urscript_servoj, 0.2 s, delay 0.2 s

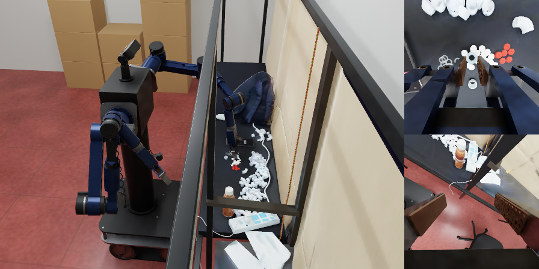R joints 87 -68 -147 87 141 -22, 237 -507 311, 55 0 -84, 47 -82 31, 75. L joints -2 87 -46 88 -70 128, 510 43 39, 18 -2 -98, -12 -99 0, 19. Camera 491 -1559 1264, -9 82 -56, 99 10 0
servoj([1.5224, -1.1807, -2.5667, 1.5128, 2.4555, -0.3851]) # right
rq_move(0) # right
servoj([-0.0336, 1.5225, -0.8001, 1.5328, -1.2218, 2.2331]) # left
rq_move(191) # left

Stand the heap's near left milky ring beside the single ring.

servoj([-0.0484, 1.5842, -0.9120, 1.5838, -1.2284, 2.0710]) # left
rq_move(202) # left
